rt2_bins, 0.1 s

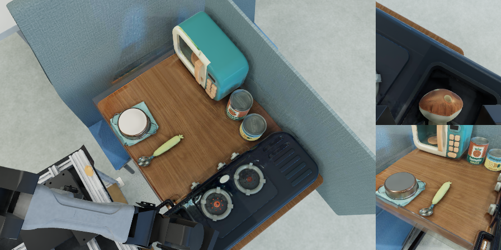R 187 -226 32, 24 -43 -87, -87 -50 1, 34. Camera 226 -214 889, 17 24 -95, 81 -59 0

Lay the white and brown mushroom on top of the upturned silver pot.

0 128 128 128 128 128 128 164
